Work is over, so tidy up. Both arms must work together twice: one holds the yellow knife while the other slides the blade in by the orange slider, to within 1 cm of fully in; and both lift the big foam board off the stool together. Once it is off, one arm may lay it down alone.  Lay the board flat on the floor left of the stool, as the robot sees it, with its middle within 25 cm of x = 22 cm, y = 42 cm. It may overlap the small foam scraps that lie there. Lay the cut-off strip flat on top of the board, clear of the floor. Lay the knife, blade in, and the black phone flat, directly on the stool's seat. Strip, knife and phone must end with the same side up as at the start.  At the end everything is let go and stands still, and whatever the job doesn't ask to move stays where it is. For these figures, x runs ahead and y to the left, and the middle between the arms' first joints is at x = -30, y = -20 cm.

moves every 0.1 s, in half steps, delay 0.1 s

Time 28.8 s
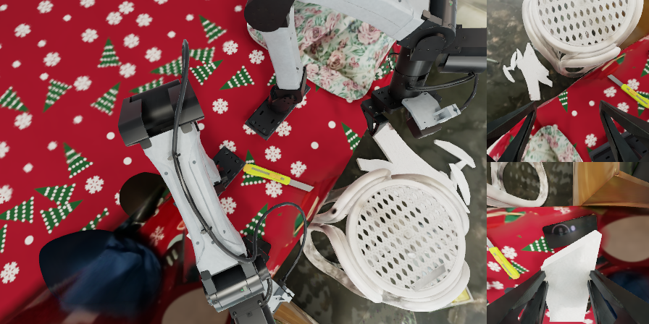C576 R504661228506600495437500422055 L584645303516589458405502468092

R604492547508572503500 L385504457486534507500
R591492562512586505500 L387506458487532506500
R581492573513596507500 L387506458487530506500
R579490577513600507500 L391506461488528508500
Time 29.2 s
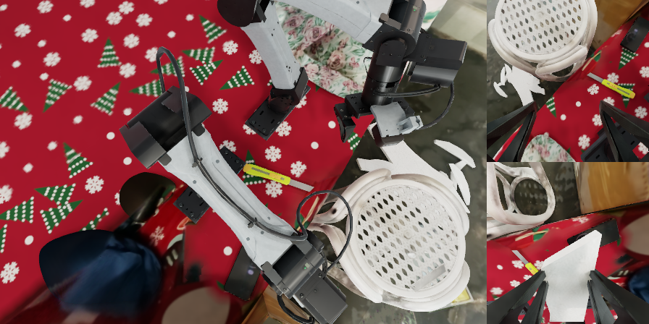C576 R522658236505600497420502441055 L568644297509587452401502486092

R579490577511602508500 L394508461487526509500
R579490577512602510500 L396508462489524510500
R564494566511592508500 L410510467489520510500
R553498556511580508500 L428508471491514509500
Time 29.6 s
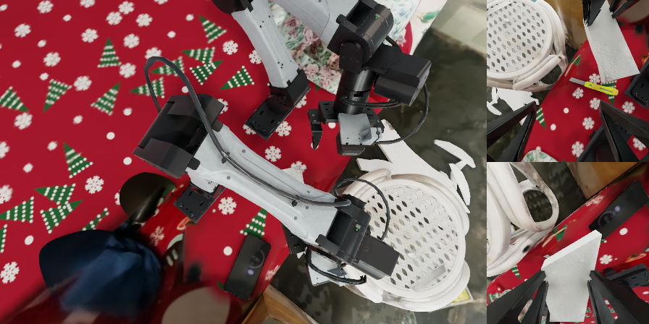C576 R536655248503600500402503478055 L551644290500585447400502504092

R527504536508556507500 L461510484495504507500
R512506521505536506500 L484508490496498506500
R501510511505520506500 L499508494497496504500
R500510509504510504500 L502510495
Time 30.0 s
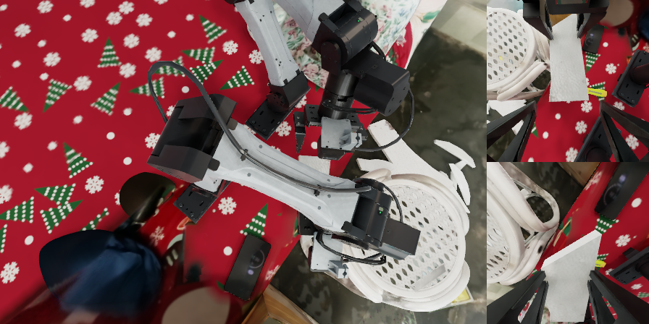C576 R541654253502600502400502504055 L543643288494584445400500510092

R502508508504504504500 L500510496
R504510507 L500510496
R503508505 L501506497
R503504505
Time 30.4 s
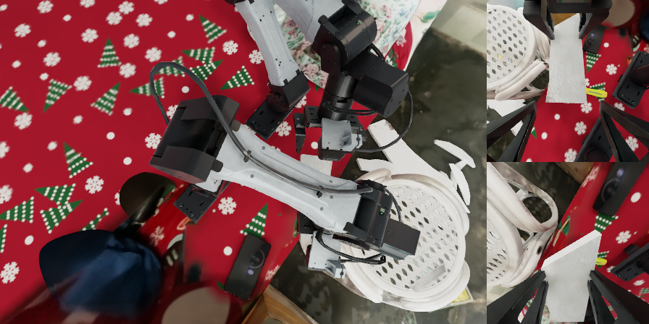C576 R541655254500600504400500508055 L544645288494584445400499509092

hold
hold
hold
hold
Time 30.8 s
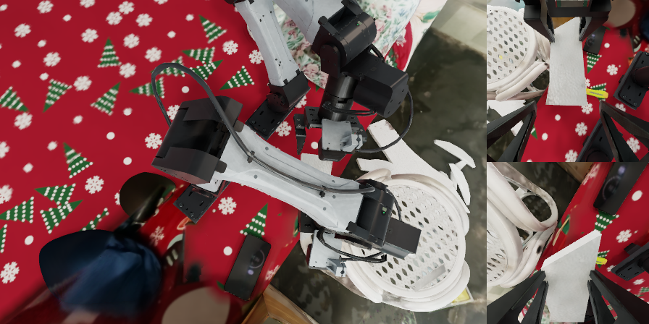C576 R541655254500600504400499508055 L544645288495583445400499508092

hold
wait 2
L497512481503500501500
L498524461506498499500
L499534453506498499500
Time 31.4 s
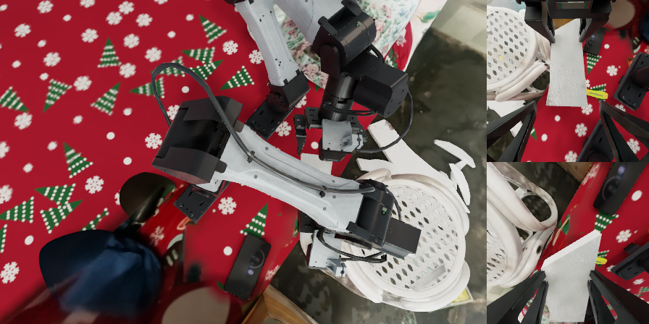C576 R541655254500600505400499508055 L543645287494583444400499509092

L509538455505492497500
L517538462503490496500
L516536465501490493500
L513522473499494494500
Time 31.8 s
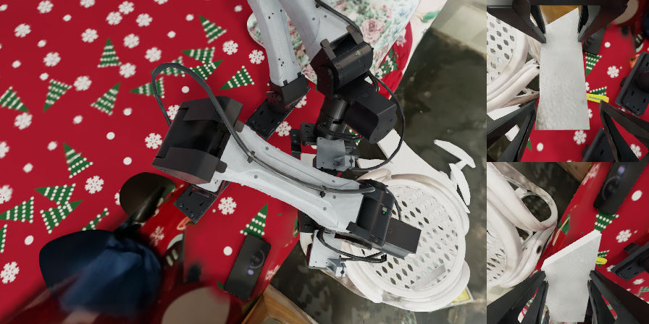C576 R541655254500600505400499508055 L542652281492585448401496510092

L513510482499494494500
L514502488499494494500
L513500494500494496500
L509502496502496495495
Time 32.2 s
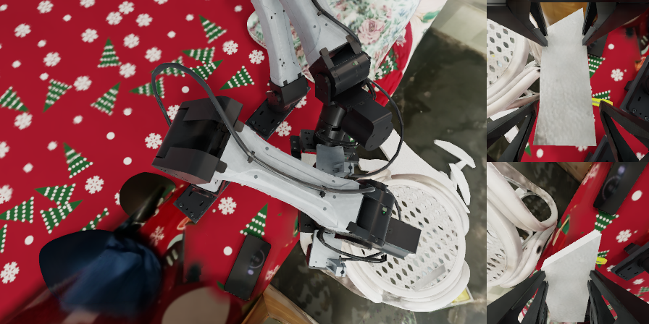C576 R541655254500600505400499508055 L543654278493584446400498509092

L506504499503496496495
L504504500503498496492
L504502500502498499492
L502502499502500499492
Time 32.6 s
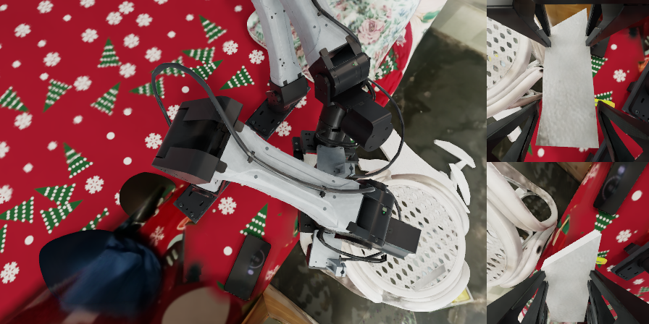C576 R541655254500600505400499508055 L544654278495585447400499507083

L500502500500500500492
L500500500500500500492
L500498500500500500492
L500498500500500500492
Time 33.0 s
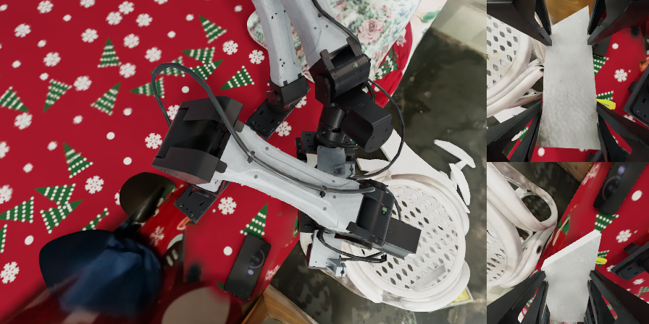C576 R541655254500600505400499508055 L544654278496585447400499507071

L498498501500500500492
L498498501500500500492
L500498500500500500492
L500498500500500500492
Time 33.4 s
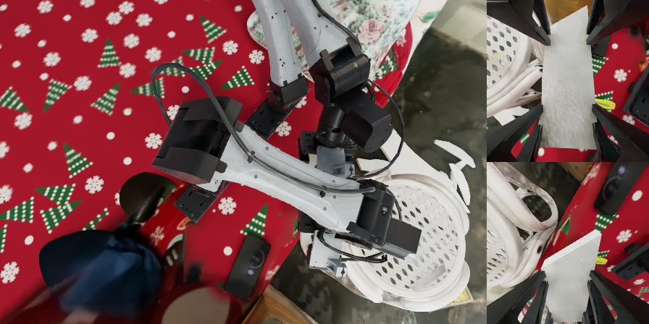C576 R542655254500600504400500508055 L544654278496585447400499507062

L500498500500500500495
L500498500500500500495
L500498500500500500506
hold
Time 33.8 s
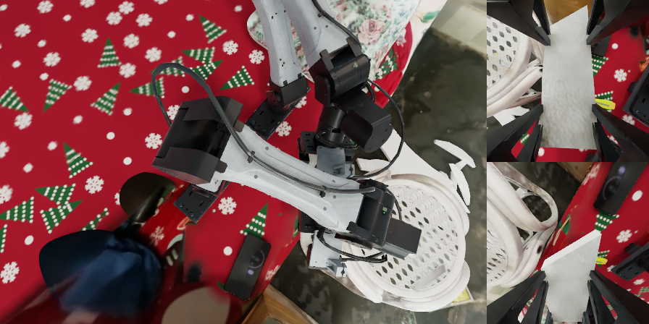C576 R542655254500600504400500508055 L544654278496585447400499507062

hold
hold
R497502499500500500540
R497502499500500500540
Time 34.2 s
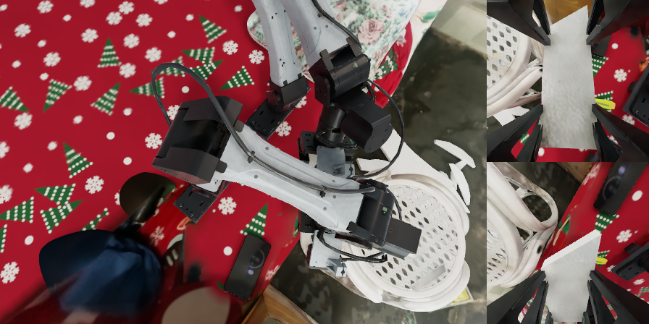C576 R542655254500600504400500508063 L544654278496585447400499507062

R497502499500500500522
hold
hold
hold
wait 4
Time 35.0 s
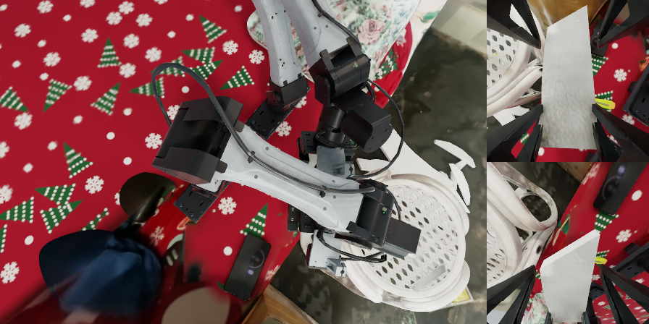C576 R541655254499600505400499508094 L544654278496585448400499507062

hold
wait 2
R501486479 L503500523
R498474461 L504500547
R478480437491508500505 L525500581500494500500
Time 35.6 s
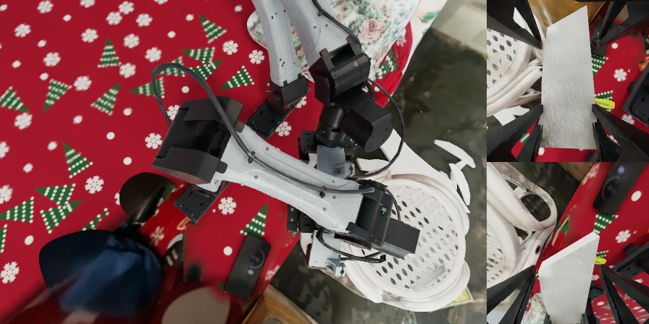C576 R541655253499600505400499507094 L544653279496585447400500506062

R460492424484514504505 L540508603501490502500
R433524433473518509500 L571518603504480504500
R419542440467522510500 L587520589504478507500
R415552442460526509500 L601512573499476507500
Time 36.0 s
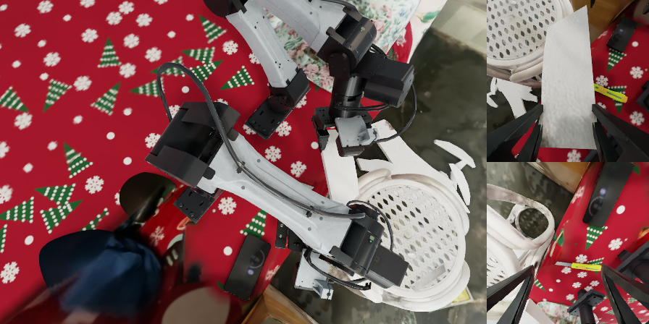C576 R533657244496600499401497516098 L557652295509584447401502486062

R422552434456530506500 L615504561497474504500
R428554427453534504500 L628496555495472498500
R429552424451534504500 L636492553493468495500
R438554421453530501500 L648496545493462490500
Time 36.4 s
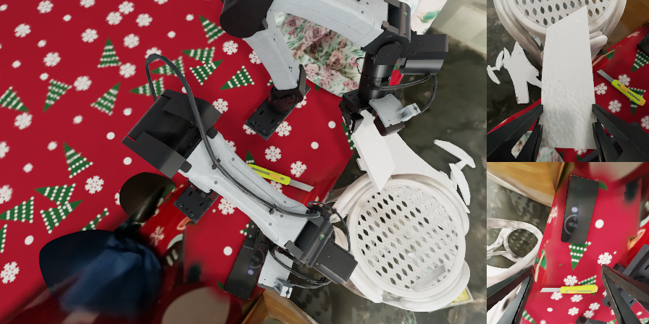C576 R517667239488598485404493529098 L577654307515587452407496464062

R449554420457526499500 L656502539493456490500
R468552422467518496500 L660514521494452492500
R485546425473510495500 L670520514495446494500
R501526439480504496500 L674528500496442493500
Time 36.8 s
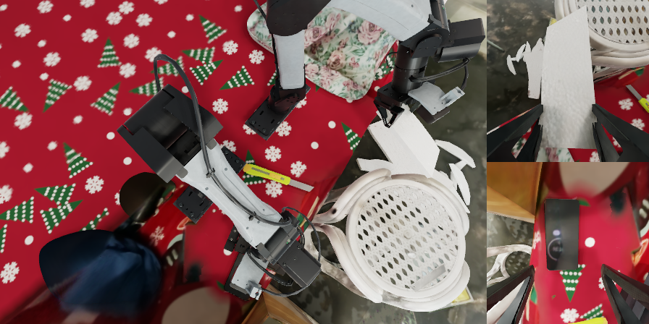C576 R507678231483595474409495542098 L600655313527586456417497445062

R508512458486500498500 L676532490497438490500
R510498470487498497500 L674540481497440490500
R505496479491500500500 L673544479497438490500
R501498484492500502500 L665562482497440490500
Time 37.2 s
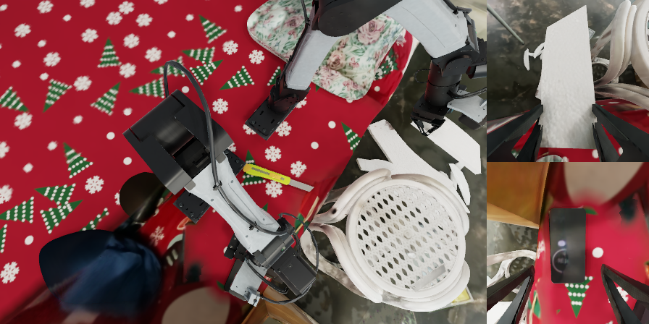C576 R507681227485594470409499542098 L626662310538585465434498425062

R498498487492502502500 L656578485497442490500
R499498489495502503500 L631604486497450490500
R497500495 L615620488498456492500
L589636489498466492500
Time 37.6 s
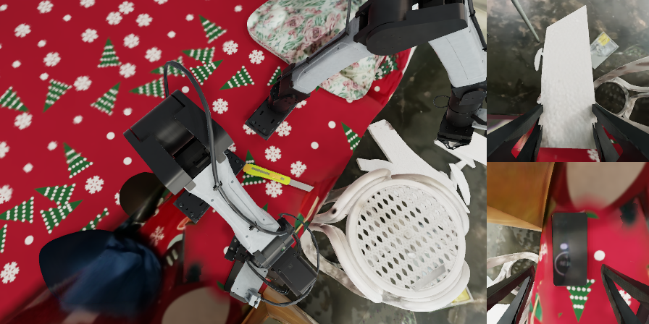C576 R507680225484593467409500542098 L647677307547585476455499411062

L573644490497472490500
L552650492499482489500
L538652492499488489500
L532652488498492487500
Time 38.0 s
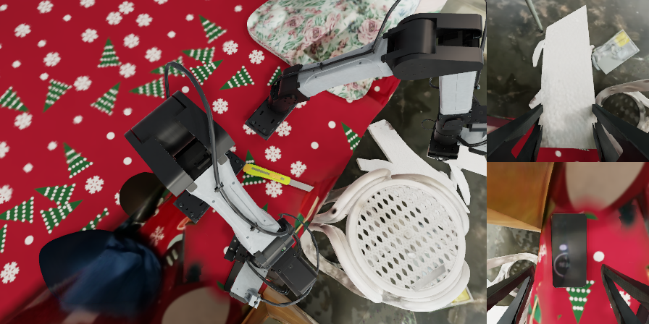C576 R507680225483593467410499543098 L655702305548586482466499406062

L530652488498496487500
L527652487498498487500
L525654488499498489500
L521656488499498489500
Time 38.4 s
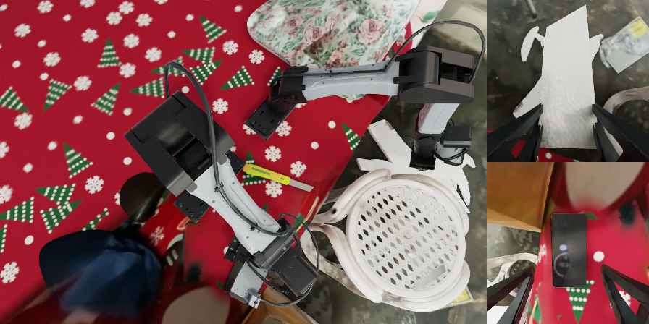C576 R507680225483593467410499543098 L658728303549585482467499406062

L514658488500498491500
L508658489501498493500
L504658491
L498626496
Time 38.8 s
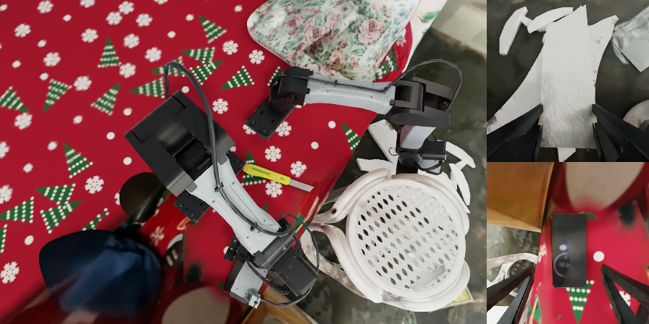C576 R507680225483593467410499543098 L661753300551584481467499406062

L494596501
L489570505
L496560504
L487548506
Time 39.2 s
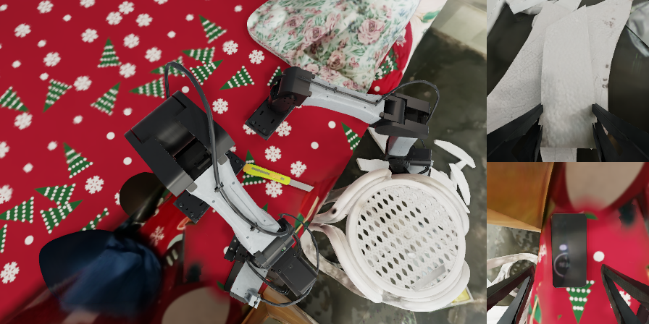C576 R507680225483593467410499543098 L662767299553582481467500405062

L478542509
L471534510503498505500
L475530508
L476528510
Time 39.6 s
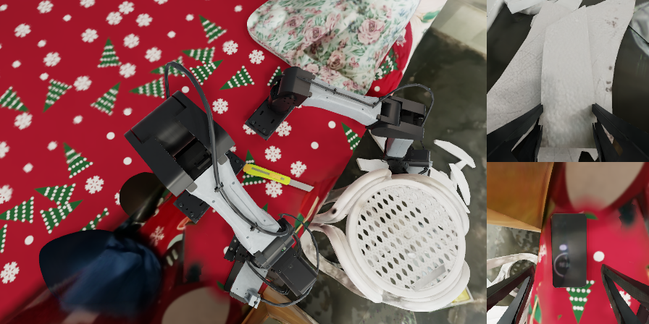C576 R507680225483593467410499543098 L663769299554582481467500405062

L475530508
L477526507
L483518506
L492508502
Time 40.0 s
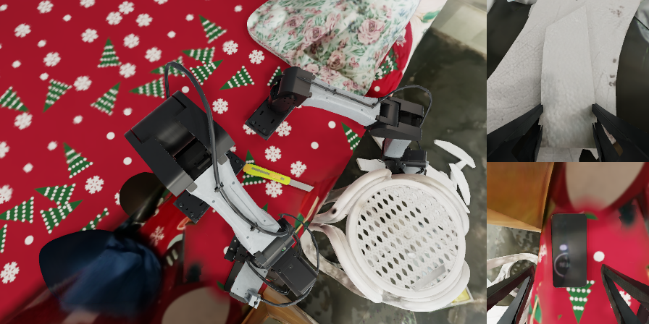C576 R507680225484593467410499543098 L661772300553583482468500405062

hold
hold
hold
hold
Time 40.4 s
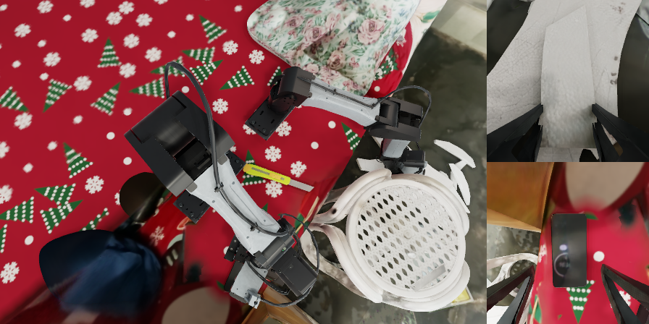C576 R507680225483593467410499543098 L661772300553583482468500405062

hold
hold
hold
R497524499 L500500500500502500532
R492546497 L500500500500500500532
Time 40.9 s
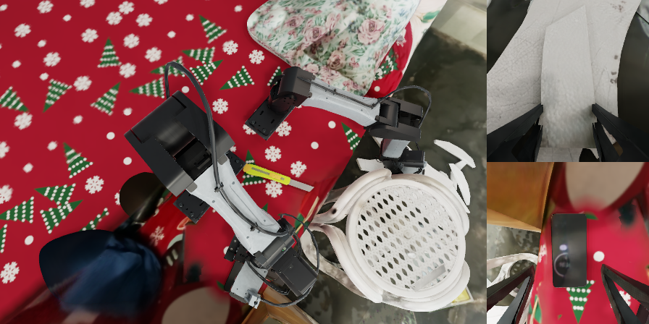C576 R507680225483593467410499543098 L660772300553583482468500405068

R490566498 L500500500500500500519
R489574501
R499560498
R505546493496496496500
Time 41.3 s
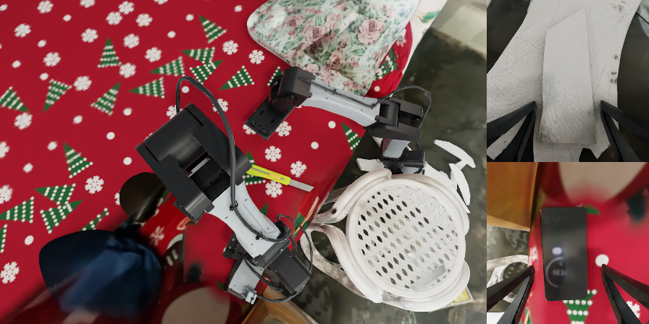C576 R505689226481593469410497544098 L660772300553583482468500405093

R507536492495496494500 L514482497498500496500
R503534496496496496500 L528464493498500492500
R500526500 L544444489497500490500
R498518501 L560424486497500486500
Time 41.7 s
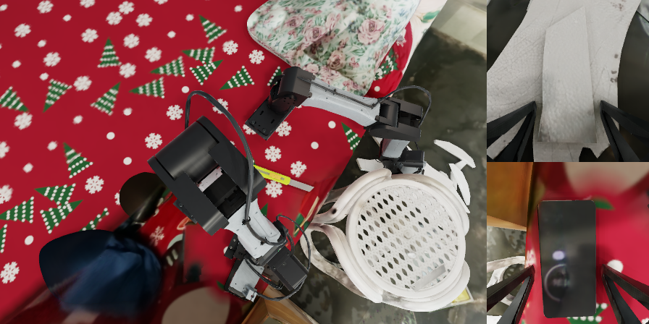C576 R506694224483593467410499544098 L660773301553583482468500405093

R496514504 L576406482496500482500
R496514504 L586390480494500479500
R496514504500496500460 L578402481495500480500
R496514504500496500460 L562422485496500484500
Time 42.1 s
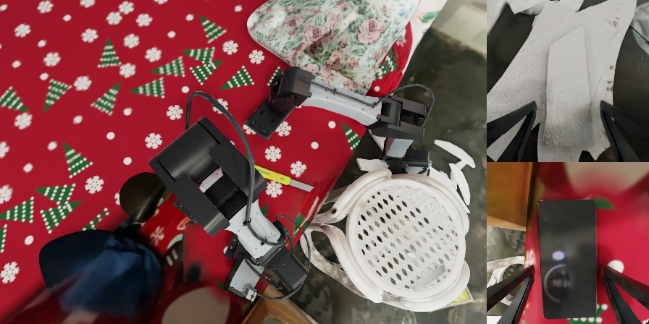C576 R505694225482593467410498544089 L664767299556581482468500405093

R507512496499498494476 L547442490496500488500
R504514503502498495482 L538450492498500492500
R504514503502498495481 L538450490498500492500
R504514503502498495481 L537452493498500492500
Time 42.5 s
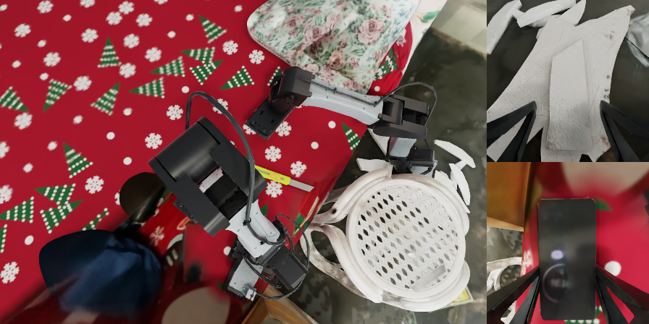C576 R505694225481592466410498544075 L666765299558580481468501405093

R504490503 L537452493498500492500
R504468503 L532460493498500492500
R507446510 L521476496
R510426515 L506494499
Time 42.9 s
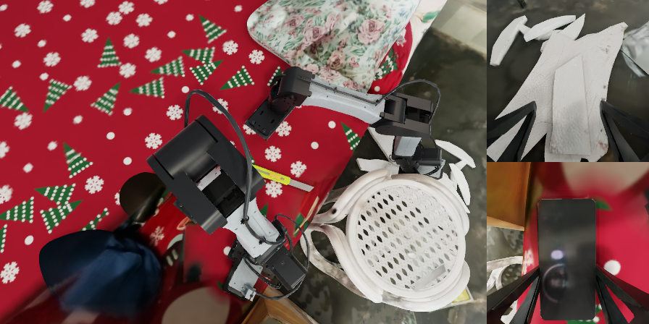C576 R505693225483593467410499544075 L671759298561577481468501405093

R515422521 L495508503
R513428531 L492510502
R504454531 L492510502
R495474521503504505490 L492510502
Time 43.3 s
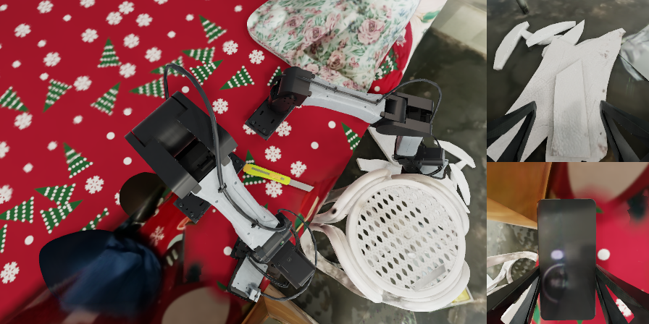C576 R508683227486593466409502542075 L672758298561577480468501405093

R491486509500504504490 L492510502
R496486502 L492508502
R503486496 L492508502
R504486496 L492508502
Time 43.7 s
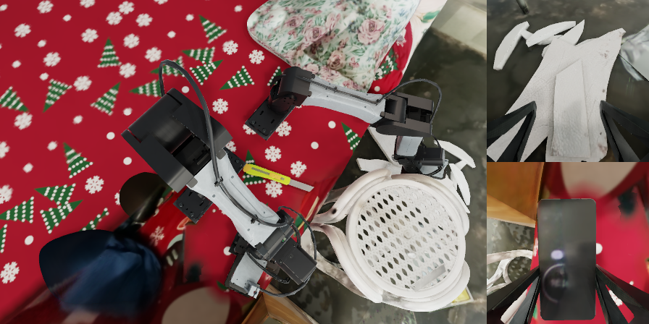C576 R507682230484594469410499543075 L672758298561577480468501405093

R504486494 L492508502
R503488492 L494508501
R499490494 L495506503
R498496496 L496506502
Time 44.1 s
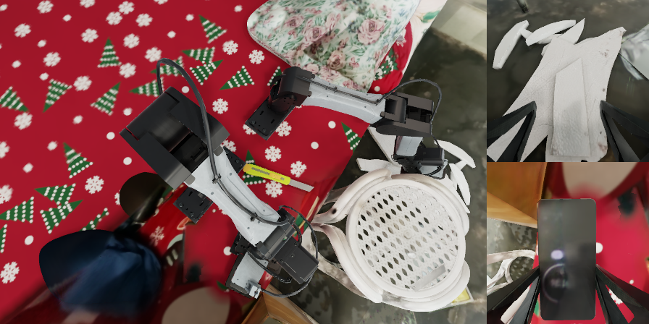C576 R508681230484593468410500543075 L671758298561577480468501405093

L496506502
L498504501
L498504501
hold
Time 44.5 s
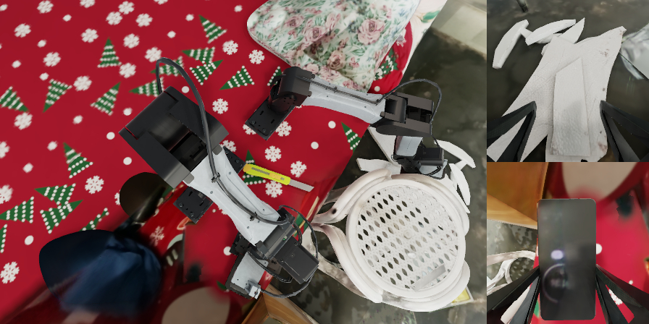C576 R507680229484593467410500543075 L671758298561577481468501405093

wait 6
R510480511500496500490 L491472504
R520462521500490500490 L483442511
R535428539500484500490 L475386517
R539408552501480502490 L501316515496500488500
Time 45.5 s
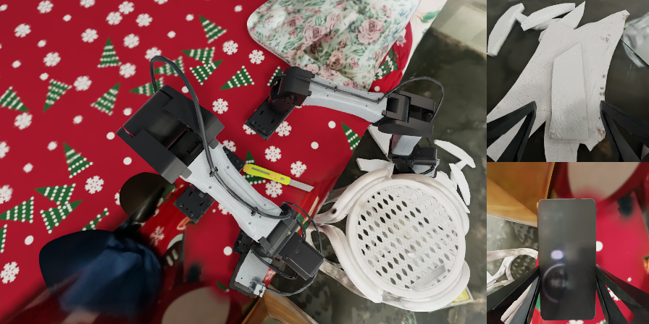C576 R511677231486593465408501539075 L662761300555582482468500405093

R542402562504476504490 L525266510496502478500
R540406567506474508490 L533254513494502474500
R546420564506468513490 L516272519495502480500
R555428557504462513490 L489298523496502488500
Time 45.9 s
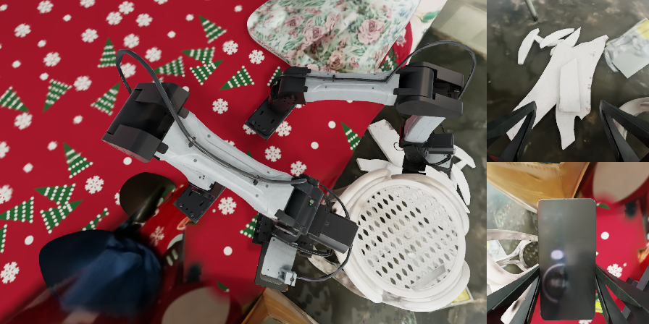C576 R523660239497592462403506522075 L660731302558579482469501405093

R574450541504454513490 L470316526
R590468529503446514490 L462324526
R606490514502438513490 L456326524500500504500
R618502508501430511490 L450328525500496509500
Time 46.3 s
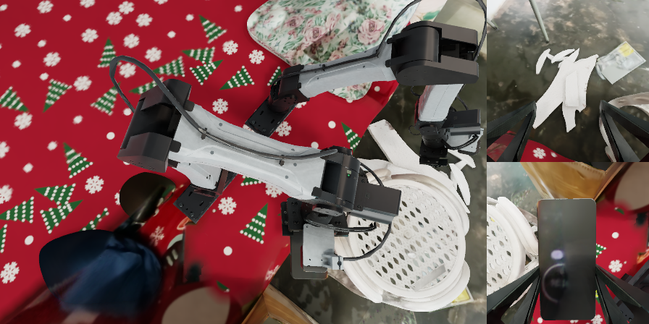C576 R538650245504592462400503498075 L657702306562576481469502405093

R628506506502426508490 L435336521500484522486
R641506506504424503490 L421350521501474533486
R649504508504420500490 L404372519501458551472
R652504509505418497490 L397380513500444563479
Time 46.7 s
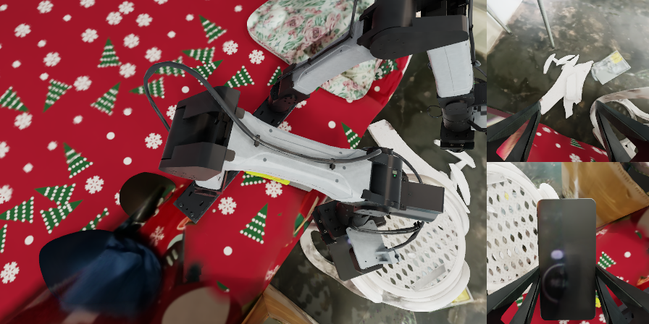C576 R556650245511592463406498466075 L651675309559579485476499403075

R651506512505418497490 L385390506501434573468
R652506514505416497490 L370400509503428579479
R653506515505416497490 L369422520506434575477
R654506517505416497490 L374450525506442571488
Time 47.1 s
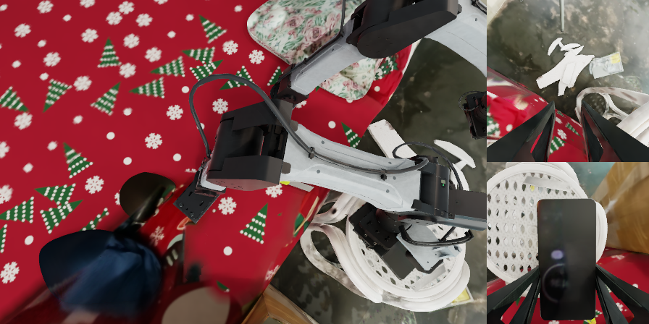C576 R578650245522593470424497435075 L643652306541591495504493400036

R649510517505416497490 L394496528510458560494
R641516519506418499490 L417516526509474545500
R599538520507434501490 L440516519508486530500
R561556519508450503490 L462506512506492517500
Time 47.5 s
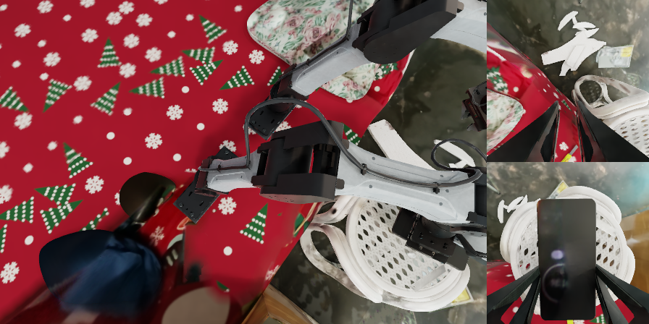C576 R602650245533592479452497412075 L633648308520598502524497403027

R524564517508468503490 L473502509506496513500
R519560511509478500490 L479502508505496511500
R517558507507486496490 L483500506504498507500
R519560506506490495490 L493498504
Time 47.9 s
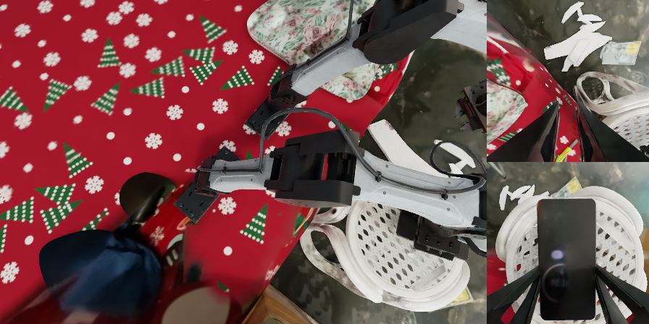C576 R605657246532594484465496406075 L630649309516599504526500404027

R518548504508492494490 L496498502
R520534504508494494490
R522520505507494492490
R520520504508494494490 L502496499
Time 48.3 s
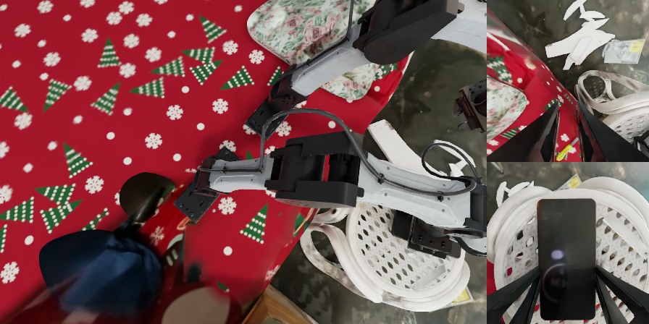C576 R605661246532594484466496406075 L629649309514599505527501404027

R516520505509494496490 L502496499
R514520506509494496490
R512518505507494496490
R507512505505496497490
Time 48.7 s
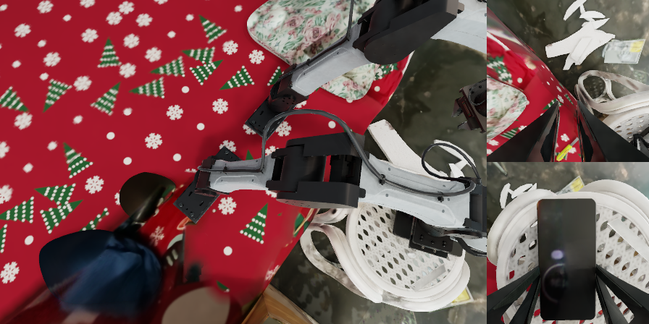C576 R607662247533593487467498405075 L629649309514599505527501404027

R504508503
L502498499
hold
R496502497
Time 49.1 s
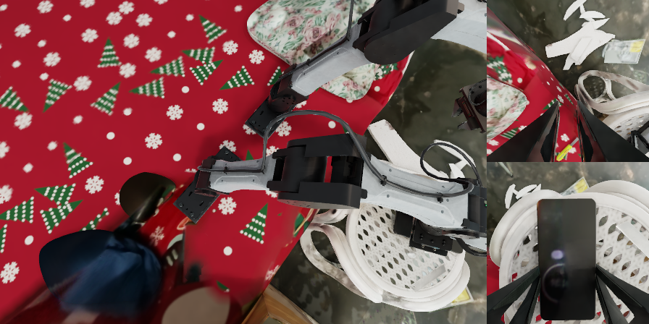C576 R608663248535593489469500405075 L629649309514599505527501404027

R496502496
R496502497
R496500497
R496502497
R496502497
R496502497
R496500497
R496502497498500501519
R496502497498500501519
R496502497501500502516
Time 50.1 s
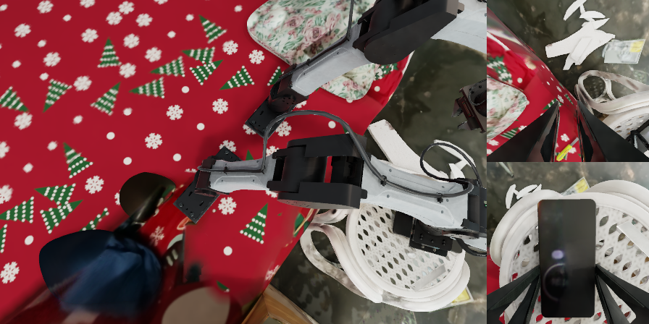C576 R608663248536593489469501405085 L629649309514599505527501404027

R493502499
R493502499
R496502504
R495480507
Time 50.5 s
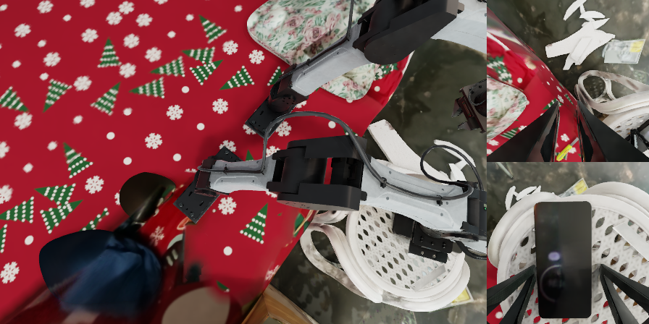C576 R608663247536593489469501405093 L629649309514599505527501404027

R495456507
R477430516501500506500
R461410524501500506500
R414432543504502513492
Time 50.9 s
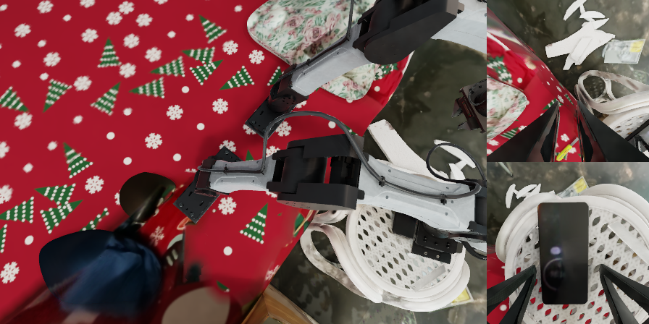C576 R606659247533594490469501405093 L629649309514599505527501404027

R379442558507504519492
R358452573508504521489
R356464579508504521493
R358476578508504521491
